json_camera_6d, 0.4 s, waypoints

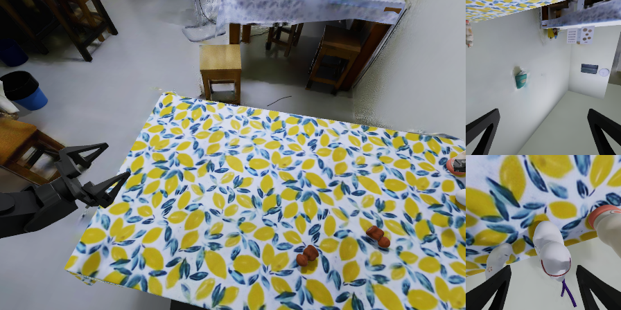R 698 94 565, 34 47 81, 45 -84 30, 73. L -273 14 473, 72 -57 39, -69 -64 34, 99. Base. Camera 646, 0 -52 -86
{"right": {"position": [0.698, 0.094, 0.565], "rotation": [-0.826, -0.264, 0.498, 0.450, -0.840, 0.302], "gripper": 0.073}, "left": {"position": [-0.273, 0.014, 0.473], "rotation": [-0.055, 0.517, 0.854, -0.689, -0.639, 0.342], "gripper": 0.099}, "base": [0.000, 0.000, 0.000]}

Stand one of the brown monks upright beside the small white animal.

{"right": {"position": [0.663, 0.067, 0.538], "rotation": [-0.876, -0.400, 0.272, 0.471, -0.832, 0.293], "gripper": 0.074}, "left": {"position": [-0.273, 0.014, 0.473], "rotation": [-0.055, 0.518, 0.854, -0.689, -0.638, 0.343], "gripper": 0.100}, "base": [0.000, 0.000, -0.001]}
